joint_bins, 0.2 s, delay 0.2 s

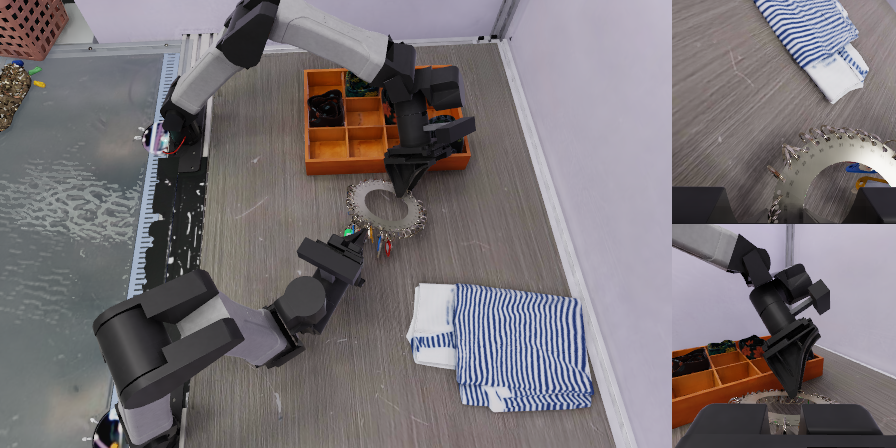R joints 29 110 34 80 -28 2, 361 -18 105, 55 83 6, 83 -55 0, 1. L joints -13 132 109 -44 40 20, 456 99 56, 15 -70 -70, -70 -57 43, 27. Camera 291 -361 832, 3 45 -89, 100 -7 0

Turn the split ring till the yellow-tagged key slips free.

128 128 128 127 128 128 0 128 128 128 128 128 128 0
